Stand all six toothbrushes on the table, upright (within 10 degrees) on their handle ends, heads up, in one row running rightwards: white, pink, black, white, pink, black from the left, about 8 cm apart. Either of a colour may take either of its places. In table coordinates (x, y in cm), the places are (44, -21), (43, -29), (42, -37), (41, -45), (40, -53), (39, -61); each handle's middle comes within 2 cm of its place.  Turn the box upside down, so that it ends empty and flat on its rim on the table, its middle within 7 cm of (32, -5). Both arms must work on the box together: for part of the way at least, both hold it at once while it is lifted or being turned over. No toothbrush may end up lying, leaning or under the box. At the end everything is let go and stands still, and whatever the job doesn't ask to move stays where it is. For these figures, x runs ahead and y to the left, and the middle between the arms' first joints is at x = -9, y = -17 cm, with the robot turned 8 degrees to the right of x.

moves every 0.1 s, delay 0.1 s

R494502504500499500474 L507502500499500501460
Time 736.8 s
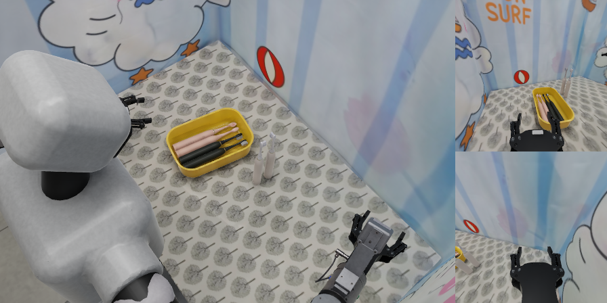C558 R582706334562526574577497437070e475734272 L444737432591526532533500406071e334680363

R488505508500498500474 L513503500499500503460
R479509515501496500484 L525504499498500504460e505519505
R473512520501495500500 L532505499497500505478e507525509
R473512519501495501500 L532502500498500504489
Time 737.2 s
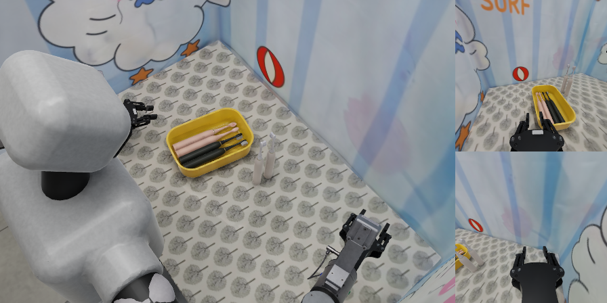C558 R575709339559525577580497440045e470734271 L452741432588534532535498406019e335684366

R473512519501495501500e479498491 L533502500498500505500
R472512520500495500500e479496488 L535504499497500506500
R469515521500494501500 L538503498497501505500
R469514521501495501500 L538504498497500506500
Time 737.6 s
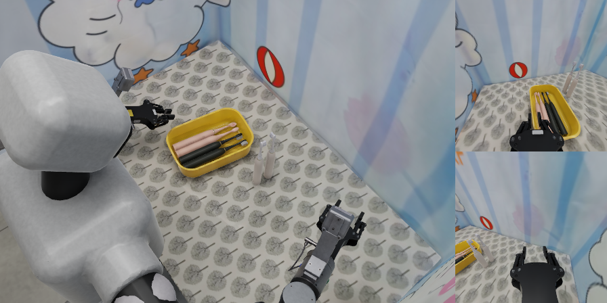C558 R564713347553525581584497446045e461734269 L464744432584544531536498407017e340695375

R470514520501495501500 L537504497496500507500
R470513521501494501500e484493483 L538503496496501507500
R471513520500495500500e488492478 L535503496497500508500
R468514521499494500500 L532503495496500508500
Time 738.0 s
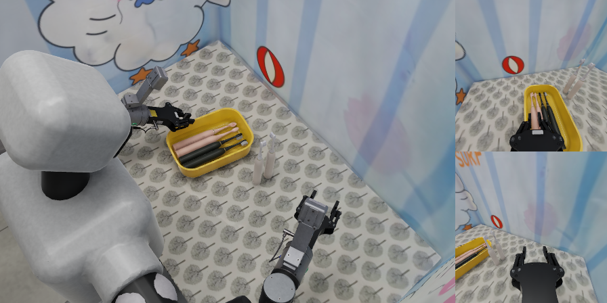C558 R553718355548523585587498452045e454732267 L477748431576558529538497407017e350709386

R468513521500494501500 L531503493495500508500
R470513521501494501500 L527504494496499508500
R470513521501494501500e494492483 L525503492496499508500
R470514520501495501500e498492480 L522504491495499508500
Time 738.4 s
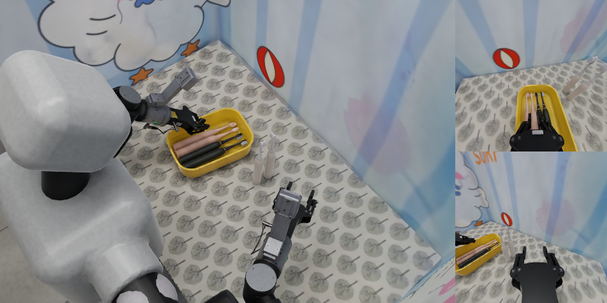C558 R541722364541522589591499458045e449729262 L486752428566570526539497408017e366721391

R468515520500494500500 L520503491495499508500e542520506
R468515521500494501500 L517503490495499508500e534507524
R470514520500494501500 L515504491496500509500
R482508512501497501500e503497491 L509502497499501506500
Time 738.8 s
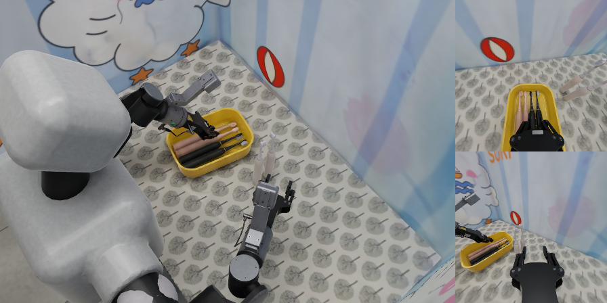C558 R529727372533522592594499466045e448727258 L492755423556581521542494409017e380727396

R485507510500498501500e506497490 L509501498499500504500e515497519
R481509512500496500500 L507504496497499506500e516497518
R481509512500496500500 L507503497498500506500
R486508509500497500500 L507501498499500504500
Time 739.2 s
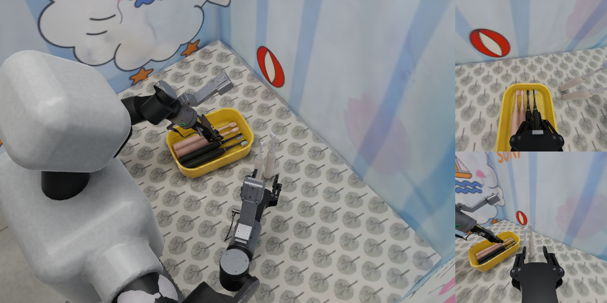C558 R523730376530521593595499469045e448727256 L494756422549585518543495410017e387726403

R488505508 L506502496498500503500e510495514
R491505506 L505502496e505491519
R492504505500498501500e507500495 L503501501500500502500
R493503505e509500494 L502501499
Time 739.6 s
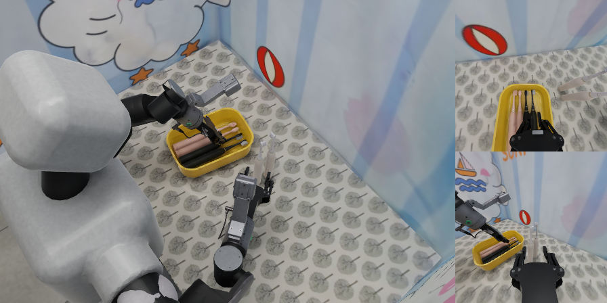C558 R519731379528521594596500471045e448726255 L496757420546587516543494410017e391724408

R494503504 L503501499500500502500e504490518
R494503504 L503501497499500502500e504487523
R494503504500499500500 L501500502501500502500
R495503503 L501501501500500502500
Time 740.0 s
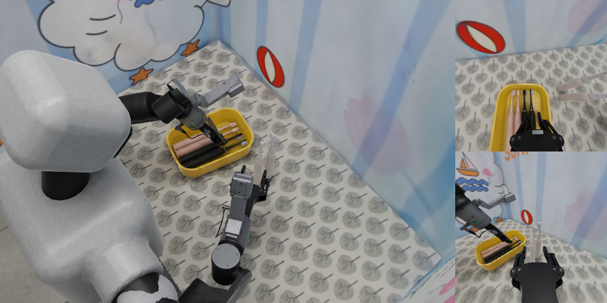C558 R517732380527521594596500473045e450726254 L497757420544589516543495410017e393721413

R497502502 Le502492512
R499501501 Le500492511
L500499502
hold
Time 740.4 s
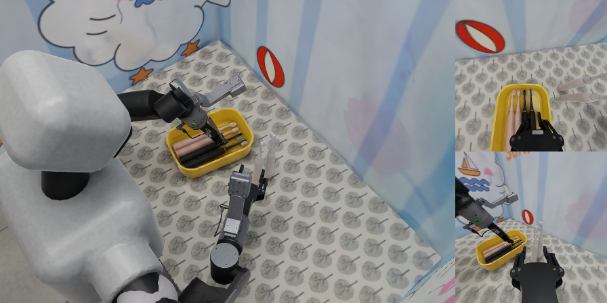C558 R516733381527521594596500473045e450726255 L497757419543589515543495410017e393720416

hold
hold
hold
R502501506500499500481
R504502511500499500481
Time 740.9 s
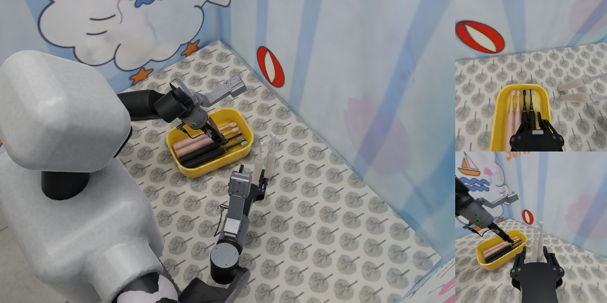C558 R517733382526521594596500473038e451727256 L498757419543589515543495410017e393720416

R509503522500500500488
R513505530
R510501523
R508501520e519507512
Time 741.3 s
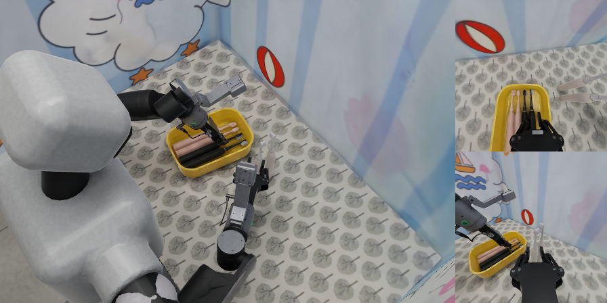C558 R520735390526521594596500473027e456731263 L497757419543589515543495410017e393720416

R508503523e522507514
R506504521
R504502517
R502501509500500500474
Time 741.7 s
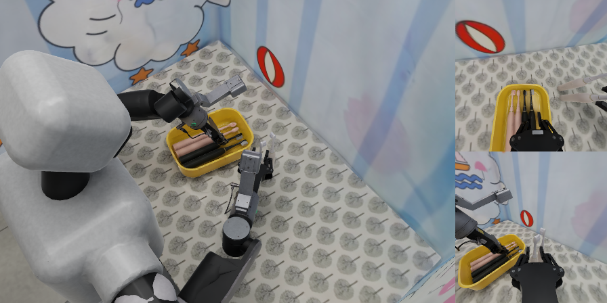C558 R523736398526521594596500473027e461733268 L497757419543589515543495410017e393720416

R501499503500500500474e506500500
R501499500500500500486e505500497
R500500500500500500491
R500500500500500500491
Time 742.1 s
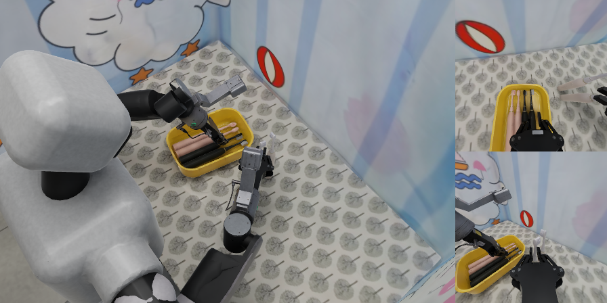C558 R523736399526521594596500473011e463734269 L497757419543589515543495410017e393720416

R499500500500500500491
R497495493
R496490486
R498485476
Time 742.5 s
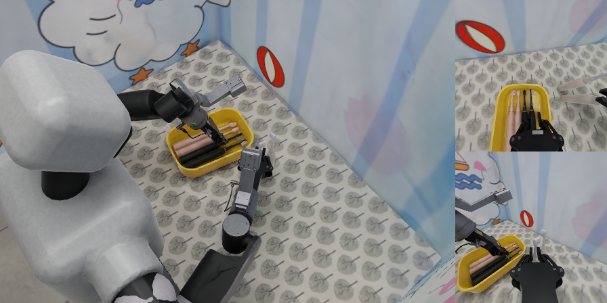C558 R522735397526521594596500473011e462733266 L497757419543589515543495410017e393720416

R501483469500502500491
R502483467500503499491
R513489471500506500491
R524496474500509500491
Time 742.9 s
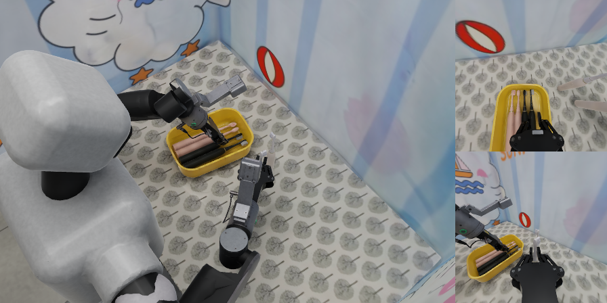C558 R524729385531521593595500469011e458730259 L497757419543589515543495410017e393720416

R529498475500511500491
R519498483500507500491
R520497484500507500491
R526498481501509500491
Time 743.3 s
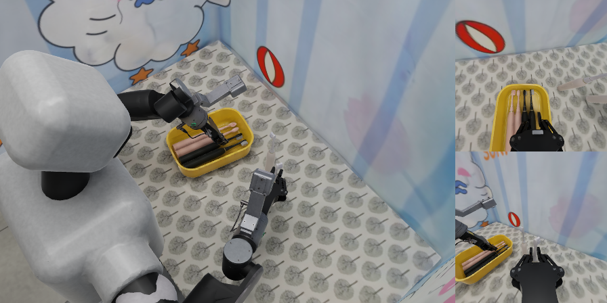C558 R534728377542521588590500457011e455729257 L497757419543589515543495410017e393720416

R530498478501510500491
R521499484500507500491
R521499484500508500491
R526499481500510500491
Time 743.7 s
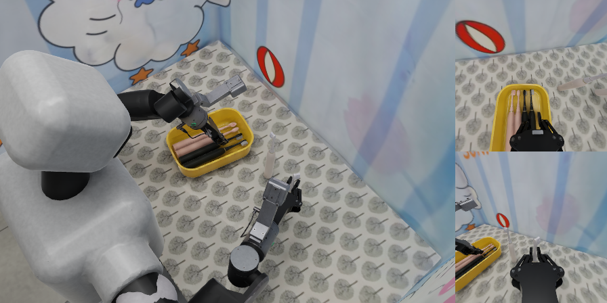C558 R544728370552521583585500447011e454729258 L497757419543589515543495410017e393720416

R531499478500510500491e504501499
R521499485500507500491e507500497
R524500490500506499491
R531502493500507500491
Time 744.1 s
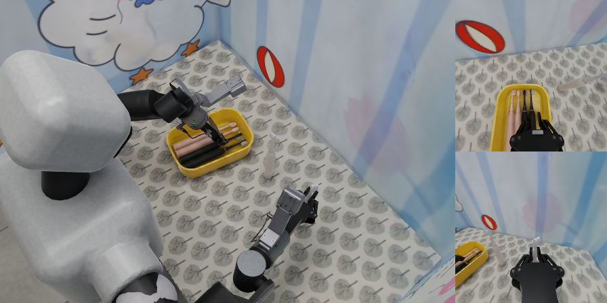C558 R553728363561521576578500437011e455730259 L497757419543589515543495410017e393720416

R538503492500509500491
R525500495501506500491
R520502504501503500491
R521505510500502500491e521505508
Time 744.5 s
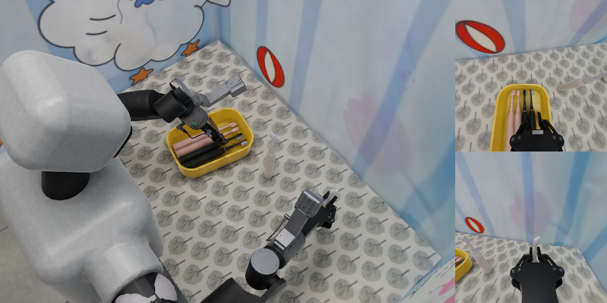C558 R565730361568521570572500431011e460732264 L497757419543589515543495410017e393720416

R520505512e522504508
R516503510500501499491
R513502508
R510501506
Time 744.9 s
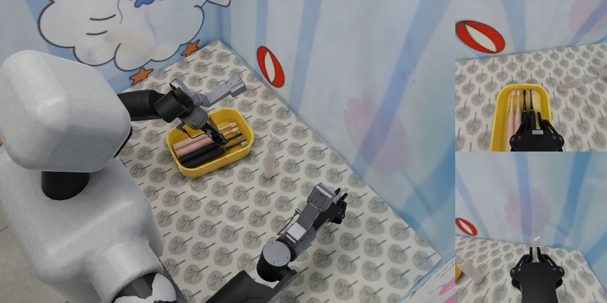C558 R572733365569521569571500429011e466734267 L497757419543589515543495410017e393720416

R507501505
R506500505
R505500506
R505500506e509500500
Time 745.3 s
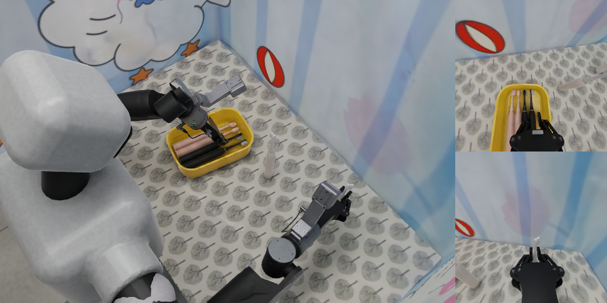C558 R574734367569521569570500429011e468734269 L497757419543589515543495410017e393720416

R505501506e509500499
R505501505
R503499503
R501498501
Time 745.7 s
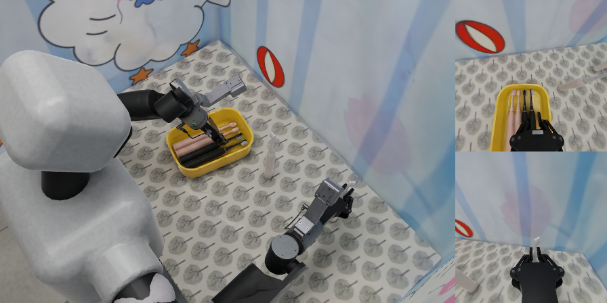C558 R576734369569521569570500429011e471734270 L497757419543589515543495410017e393720416

hold
hold
R500500500
R500501500
R500504500
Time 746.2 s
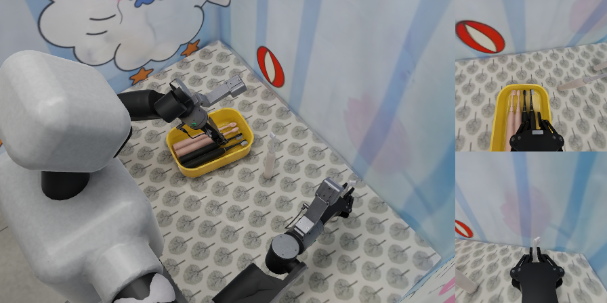C558 R576734369569521569570500429011e471734270 L497757419543589515543495410017e393720416

R500505499
R500505499
R500504500
R500503500500500500519
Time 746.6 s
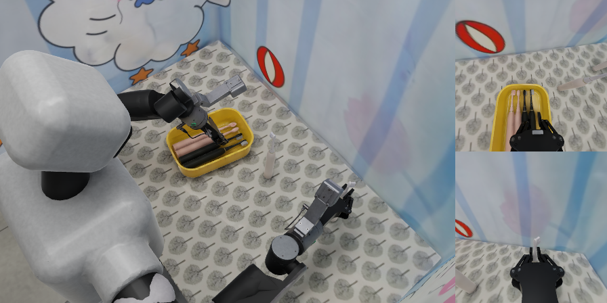C558 R576736369569521569570500429011e471734270 L497757419543589515543495410017e393720416

R500502500500500500519
R500501500500500500514
hold
hold
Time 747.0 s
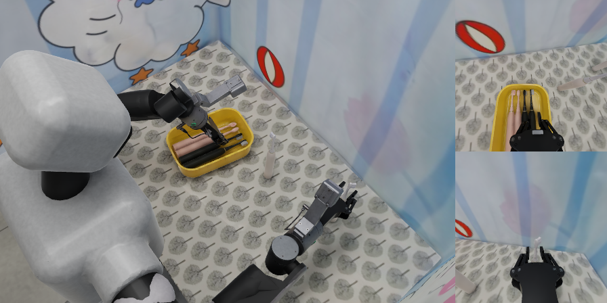C558 R576736369569520569570500429027e470734269 L497757419543589515543495410017e393720416

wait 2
R493499494
R488497488
R479496483500500500540
R472497480500499500540
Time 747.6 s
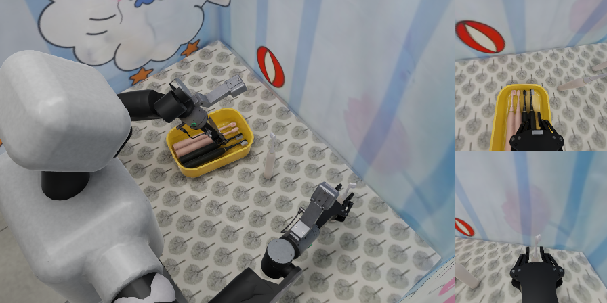C558 R571735366569520569571500429040e466733266 L497757419543589515543495410017e393720416

R470498481500499500530
R470505496499497501511
R470510510499495501500
R469512518500494500500
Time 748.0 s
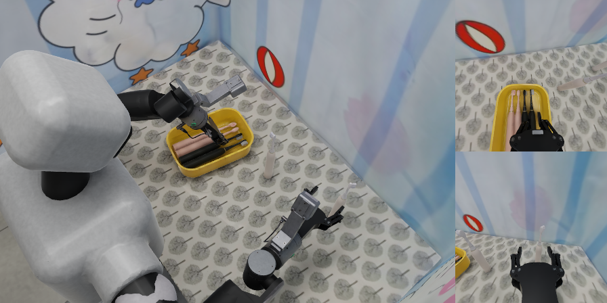C558 R559736364566521572574500432069e458730260 L497757419543589515543495410017e393720416

R480508512500496500500
R480510513500496501500
R476511517500495500500
R471515521500494501500
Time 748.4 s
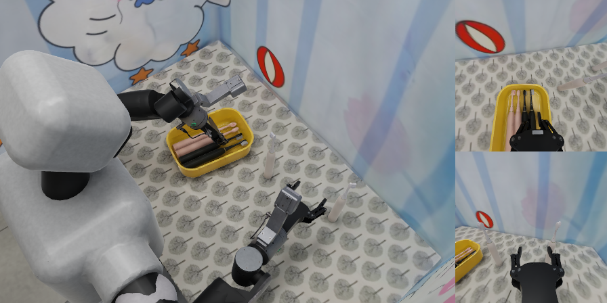C558 R550740370561520576578499438069e456730259 L497757419543589515543495410017e393720416

R481510514500496501500
R482510514500496500500
R477511518500495500500e503500499
R472514521500494501500e503500500
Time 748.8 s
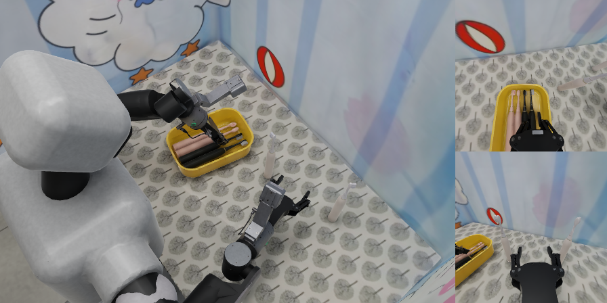C558 R541744377556521580582500443069e455730259 L497757419543589515543495410017e393720416

R481508514500495500500
R484508512499496500500
R483508514500496500500
R482508514500496500500
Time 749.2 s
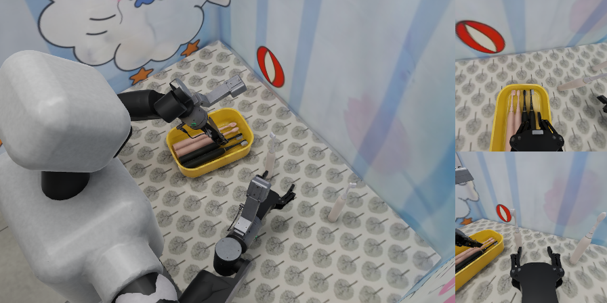C558 R533748383551521584586500448069e456730259 L497757419543589515543495410017e393720416

R486506511500497500500
R489504509
R492504507500498500500
R493503506e506501499
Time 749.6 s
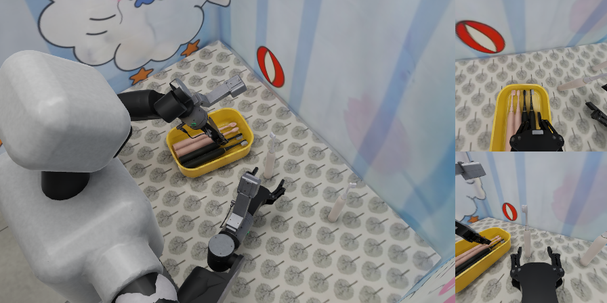C558 R528750387547521585587500451069e456730260 L497757419543589515543495410017e393720416

R495502505
R494502505500498500500
R495502504
R496502504
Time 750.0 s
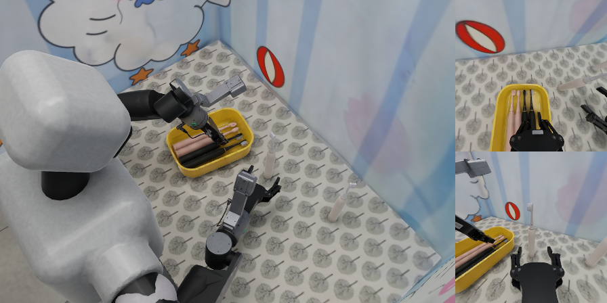C558 R526751389546521586588500453069e457731261 L497757419543589515543495410017e393720416

R496502504500499500500
R497500502
hold
hold
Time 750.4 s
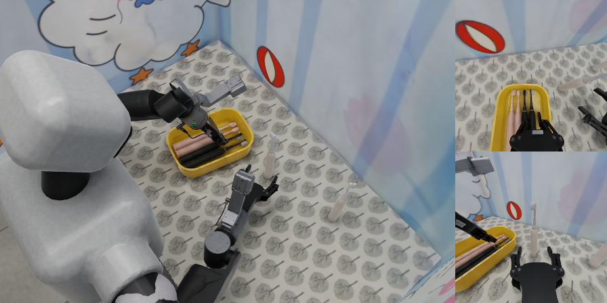C558 R525752389545521587589500454069e457731261 L497757419543589515543495410017e393720416

hold
R504501508500500499483
R508503516500500499483
R513505526500500500489
R516506531
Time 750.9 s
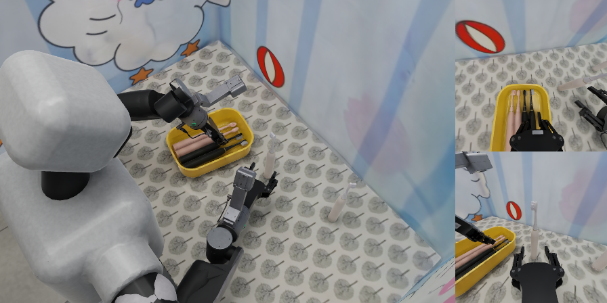C558 R527754395545521587589500454054e460732266 L497757419543589515543495410017e393720416

R512503523
R509502517e519504512
R509504516e520503511
R507502511500499499460
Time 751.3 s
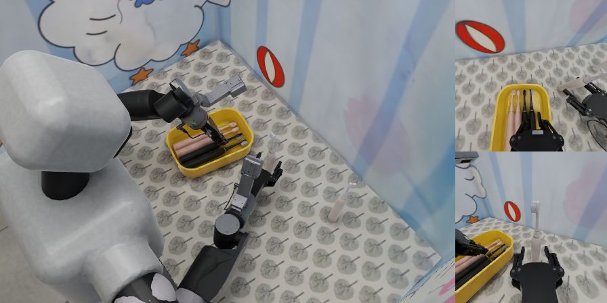C558 R531755403545521587589500454053e465735273 L497757419543589515543495410017e393720416

R503499504500500500460
R500500501500500500460
R500500501500500500478
R501500500500500500478
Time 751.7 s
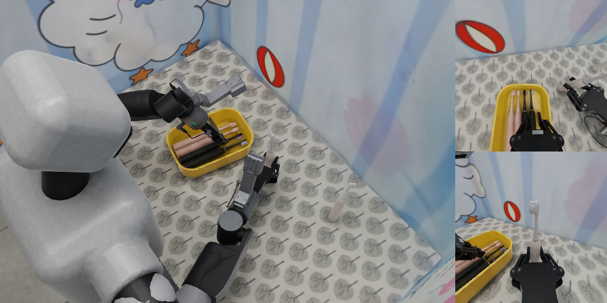C558 R532755404545521587589500454024e467735274 L497757419543589515543495410017e393720416

R501500500500500500478
R501494501
R501488501
R506488512501501500490
R511493520
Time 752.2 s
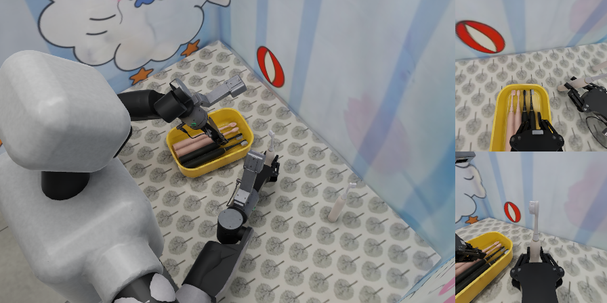C558 R533753406545521587589500454023e468735275 L497757419543589515543495410017e393720416

R508497516e516501512
R507498513500502500490e517500509
R507501513
R506500514
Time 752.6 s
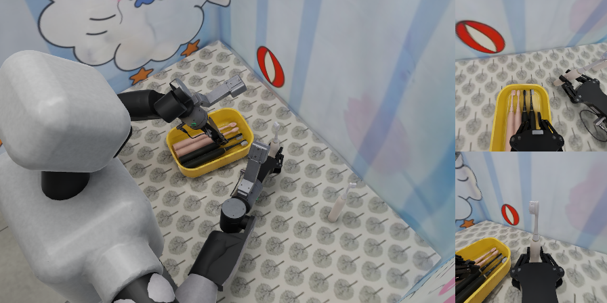C558 R536753412547521586588500452023e472735280 L497757419543589515543495410017e393720416

R506499512
R504499509
R504499508501501500490e513499504
R503500507e515499503
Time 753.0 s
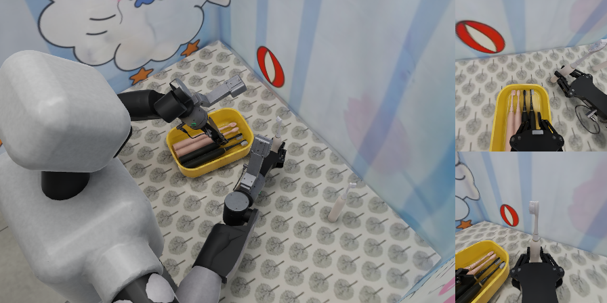C558 R537753415548521585587501451023e475735284 L497757419543589515543495410017e393720416

R504500507
R504500507
R503499505
R501498503
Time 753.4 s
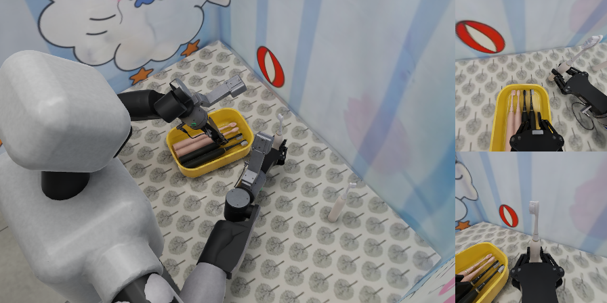C558 R538753418548521585587500451023e479735285 L497757419543589515543495410017e393720416

R501499501e506499500
Re506499499
hold
hold
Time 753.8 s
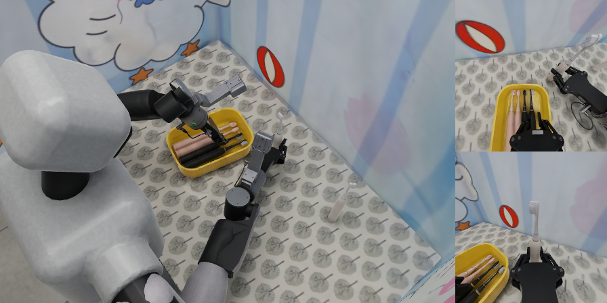C558 R538753418547521586587500451023e480735285 L497757419543589515543495410017e393720416

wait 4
L503505502
R500501500 L506510504
L513520506500499500500e507494510
R500502500 L518527509e511492512
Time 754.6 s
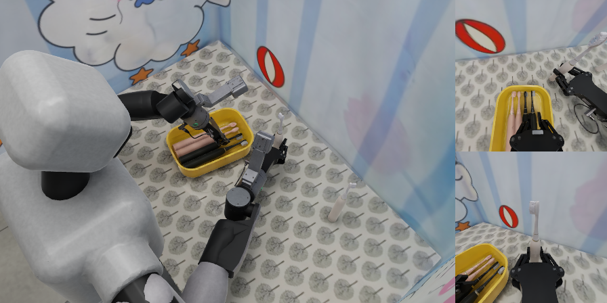C558 R539753418548521585587500451023e480735285 L501761421543589515544494410017e394719416

Re508499498 L510519509
R499502500e509498497 L505514505
R500502500 L507516502500499500500e505496506
R500503500 L504517500e504495507
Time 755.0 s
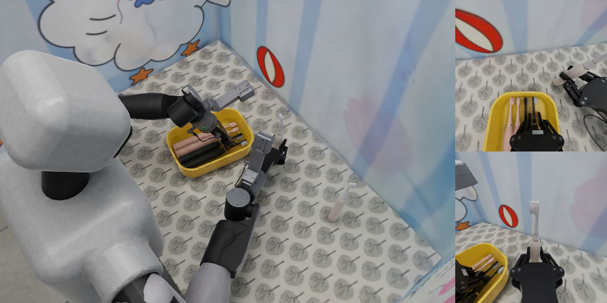C558 R539754418548521585587500451023e482735284 L504769423543589516545494411017e397718419

R500502500 L501513501
R499502500 L500510501
R499502500 L500509500
R499502500500500500524e506499499 L500506499500500500483
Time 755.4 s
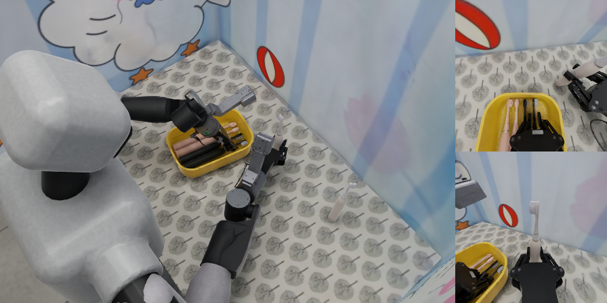C558 R539755418548521585587500451023e483734284 L505773424543589517545495411017e398717420

R499501500500500500524e506499499 L500503498499500500483
R500500500499500499519 L500501498499500500492
L500501498500500500492
L500501499500500500492
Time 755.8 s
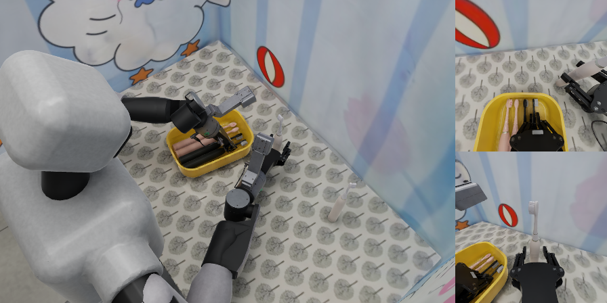C558 R539755418548521585587500451045e484734284 L505774424543589517545495411009e398717420

L500501498
L500501498
R498499497 L500492498
R496498494 L500484499
R493498489 L502471500
R491498485 L501464502e503487514
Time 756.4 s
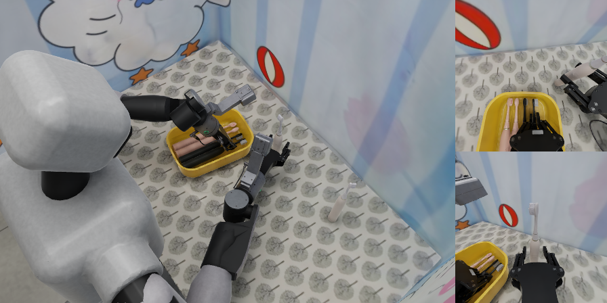C558 R537754415548521585587500451045e483734281 L504769424541590516545495411009e398715422

R490499483 L502460502e504482518
R494500489 L502475504
R491499487500499501500 L506475499502503495492
R487495482501499502500 L507470495502504492492
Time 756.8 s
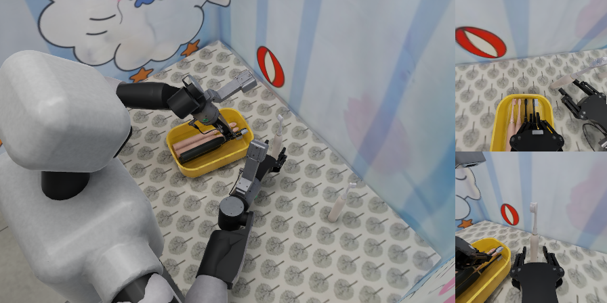C558 R534753410548520586587500451045e481734275 L505757424544588516544494410009e398711426

R486496479500498503500 L508465496502504491492e494484513
R483493482501495506500 L511470493503505488492e489486510
R480490484502493508500 L515474491505507484492
R480489487503493509500 L513479485504508483492
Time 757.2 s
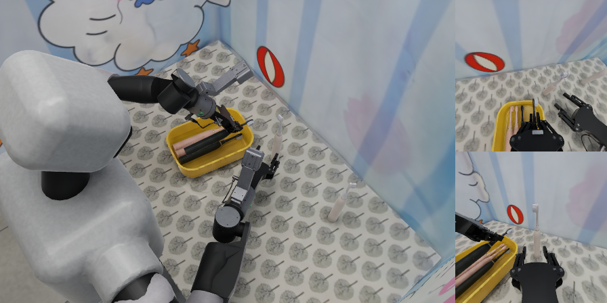C558 R526749404540522589590508458045e480733267 L511744421561577516535491407009e394707429

R481490489503492510500 L510481486504507484492
R482490490502492509500 L507482486504507484492
R483489490502493509500 L505483484504508484492
R482489491503492509500 L501485484504508484492
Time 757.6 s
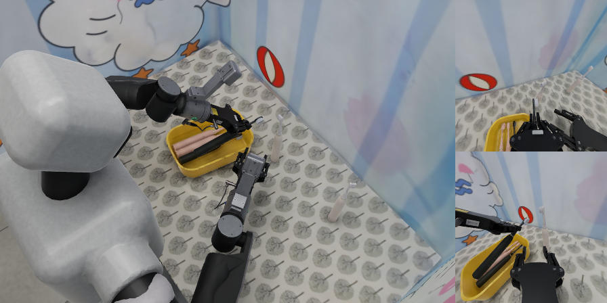C558 R518745400526523594592522469045e479731260 L515734416581558513523490403009e386704429

R482489490503492509500 L500486484504508484492
R483490490502492509500e495496488 L497488484504508485492
R482489491502492509500e495496490 L496488483504508484492
R484489491503493509500 L495489483504507485492
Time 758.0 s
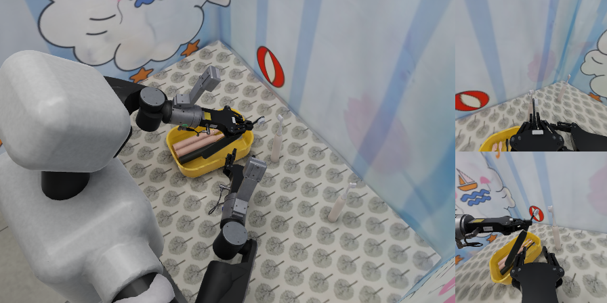C558 R510740397511522597591536482045e479729255 L516726410594534506509493401009e378700428

R486491492502494508500 L495493485503506488492
R491495493501496506500 L496496490502505491492
R493495495501497504500 L497496493502504493492
R494497496501497503500 L497495493502503493492
